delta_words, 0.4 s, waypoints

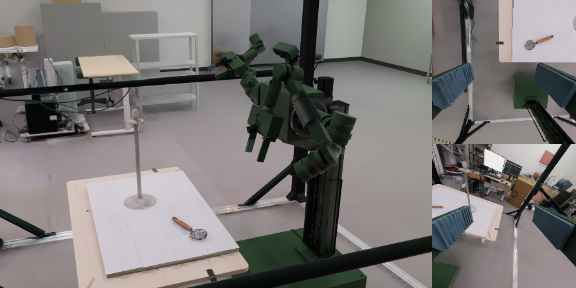R -12 442 2288, -88 35 -32, -44 -31 84, 86. L 132 546 1407, -26 96 -10, -34 0 94, 86. Base. Camera 948, 0 34 94, 100 0 0

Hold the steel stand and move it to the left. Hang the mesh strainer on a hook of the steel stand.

R right 0 L tipaway 0 B508500500
